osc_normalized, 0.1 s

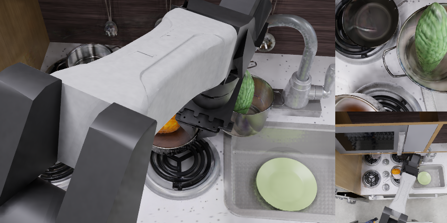R 365 -133 70, 38 2 -92, -23 -97 -12, 5. Camera -5 -118 607, 60 4 -80, 7 -100 0

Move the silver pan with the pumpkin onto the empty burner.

[0.007, -0.050, -0.031, 0.004, 0.003, -0.003, 1.00]
